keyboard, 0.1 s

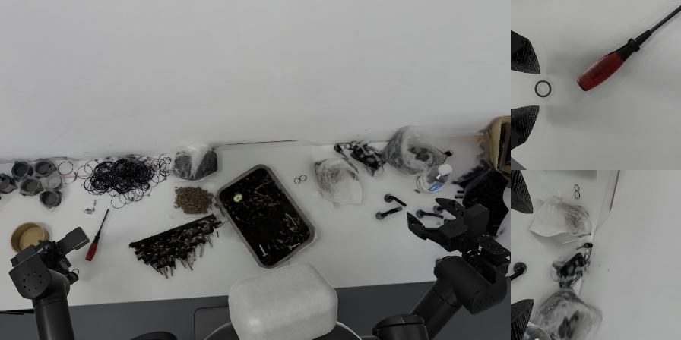R 467 1118 328, -35 58 74, 91 1 42, 92. L -578 1309 167, 0 100 -1, 61 0 -80, 36. Camera 1341, 0 93 36, 100 0 0

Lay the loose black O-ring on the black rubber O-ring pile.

L> a1 f2 x1
